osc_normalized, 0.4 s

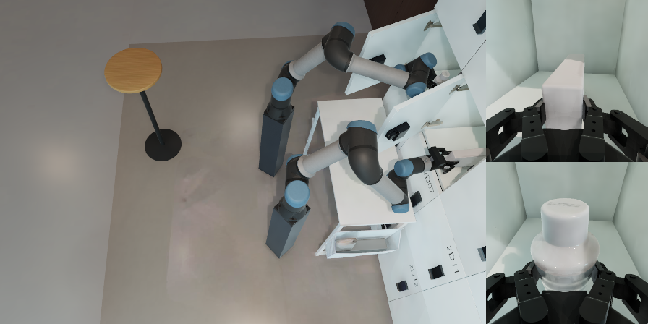R -789 -202 336, -90 -5 -42, -5 100 0, 59. L -744 216 308, -97 -20 -14, -20 98 -2, 37. Camera 301 950 1838, -3 -45 -89, -100 7 0

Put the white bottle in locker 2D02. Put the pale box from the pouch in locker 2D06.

[0.002, -0.001, 0.001, 0.000, 0.000, 0.000, -1.00, 0.003, -0.001, -0.001, 0.005, 0.001, -0.001, -0.70]
